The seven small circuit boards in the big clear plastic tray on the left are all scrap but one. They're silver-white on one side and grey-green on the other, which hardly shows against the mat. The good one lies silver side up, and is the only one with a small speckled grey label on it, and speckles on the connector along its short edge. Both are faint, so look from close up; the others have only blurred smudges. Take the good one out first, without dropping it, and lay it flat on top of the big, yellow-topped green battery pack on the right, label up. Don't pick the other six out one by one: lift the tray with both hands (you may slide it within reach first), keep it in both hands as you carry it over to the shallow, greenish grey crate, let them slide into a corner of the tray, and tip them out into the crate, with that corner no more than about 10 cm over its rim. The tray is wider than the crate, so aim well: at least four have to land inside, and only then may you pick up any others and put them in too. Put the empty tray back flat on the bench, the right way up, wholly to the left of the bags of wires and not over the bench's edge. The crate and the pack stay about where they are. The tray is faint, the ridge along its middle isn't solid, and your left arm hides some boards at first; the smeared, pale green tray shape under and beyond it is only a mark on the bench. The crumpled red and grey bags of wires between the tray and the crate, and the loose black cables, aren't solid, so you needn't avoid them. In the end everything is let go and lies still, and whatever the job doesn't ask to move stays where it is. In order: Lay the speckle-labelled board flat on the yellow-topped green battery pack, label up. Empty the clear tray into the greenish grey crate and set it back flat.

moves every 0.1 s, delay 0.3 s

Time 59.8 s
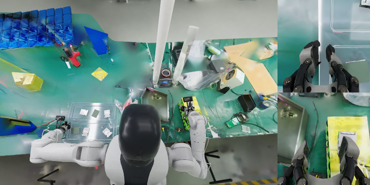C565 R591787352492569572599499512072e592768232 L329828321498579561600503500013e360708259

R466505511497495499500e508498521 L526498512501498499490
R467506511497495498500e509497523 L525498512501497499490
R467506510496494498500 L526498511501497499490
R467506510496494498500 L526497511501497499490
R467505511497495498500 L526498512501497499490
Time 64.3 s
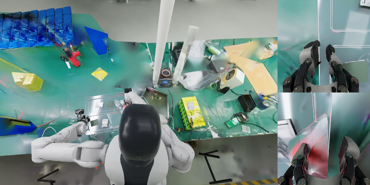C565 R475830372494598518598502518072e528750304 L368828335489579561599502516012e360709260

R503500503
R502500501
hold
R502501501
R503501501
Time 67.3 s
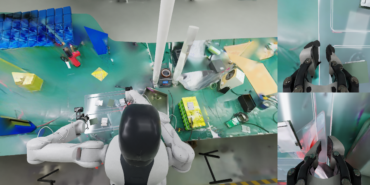C565 R477822373492598516599505515012e534750306 L370816337488578561599504515012e360701258

R512482508501503504490e522496507 L509468518501503504490
R514483510502503504490 L512469520501503504490
R514485509502503504490 L512469520502503504490
R514486508502503504490 L512470519502503504490
R515487507501504504490 L513470519502504504490
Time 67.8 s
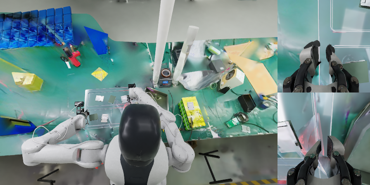C565 R482813376487598518599511511012e544749309 L374801345485577562599510510013e361693257

R515487506501504505490 L514470520502504505490
R516487506502504505490 L514470520503504505490
R517489506502504505490e524499500 L516472520503504504490
R517490506502504505490e524499499 L517472519503504504490
R519489508504504504490 L520473520504504505490
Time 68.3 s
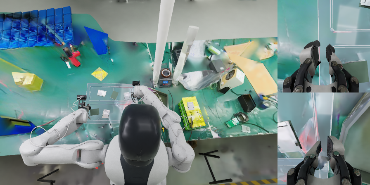C565 R489806379481596522598518506012e554751309 L381786354483574565598518505012e361692257

R520490507504505504490 L520473520505504505490
R521492504503505504490 L522474519504505504490e499514508
R521493504504505505490 L522474519505505504490
R521493504504505505490 L523475518505505504490
R522494501504506505490 L524477517505505504490
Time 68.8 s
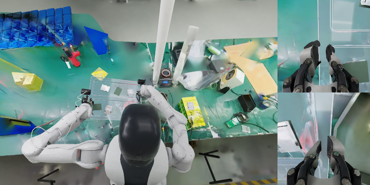C565 R496802381475593527597526501012e564752307 L388775362482570569597525500012e360697258

R523493501504506504490 L525476518505505504490
R524493500504506504490 L526477518505506503490
R525493499505507504490 L527476518506507503490
R525493497505507504490 L528477517506507503490
R525493496505507504490 L528478515506507503490
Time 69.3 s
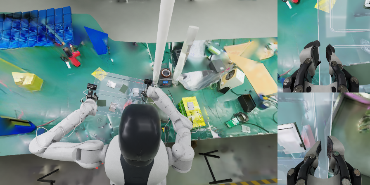C565 R507798382470588537594534494012e574757299 L401763371483563576594534492012e360710264

R524491496505507504490 L528477514507507503490
R524490496506507503490 L528476513507507503490
R524489496506507503490e506515475 L528476513507507503490e510520516
R523488496506507503490e502516475 L528475512507507503490e510519516
R521489496506507504490 L527474511508506502490
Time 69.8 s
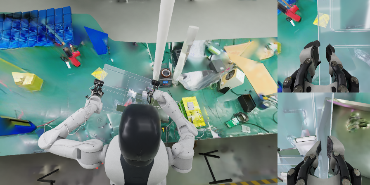C565 R519793381470582549590541487012e583761289 L414752378489555583590540485012e364721272

R522487497506507503490 L527473510508506502490
R522488497506507503490 L528474509507507503490
R522487497507507503490e497513477 L528473509508507503490
R522487497507507503490e493514476 L528474509508507502490
R520487497506506503490 L526474508508506502490
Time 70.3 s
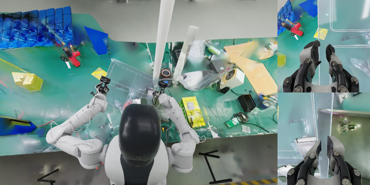C565 R531787379473574561586547481012e586767278 L428741383497544590586547480012e368729280

R520486498507506503490 L526474509508506502490
R520487499507507503490e490512479 L527474508508506503490
R520487498507507503490e485513479 L527474508508506503490
R520488499508507503490 L527474508509507502490
R521487500509507503490 L528475508510507502490
